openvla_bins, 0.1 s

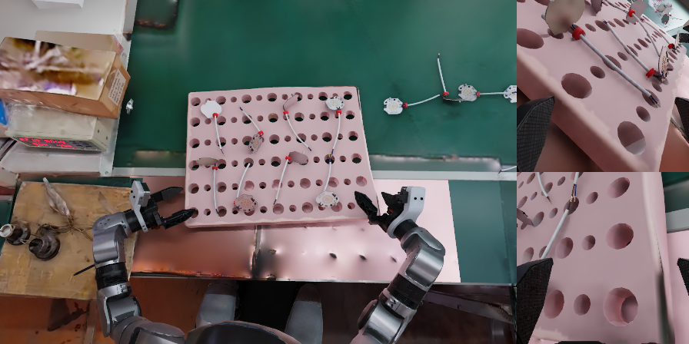R 261 53 796, -37 -59 72, 86 6 50, 82. L -174 65 806, 87 -36 34, 48 51 -71, 82. Camera 861, -3 -26 -97

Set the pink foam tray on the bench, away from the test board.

128 126 128 128 128 128 255 128 124 130 129 124 129 255
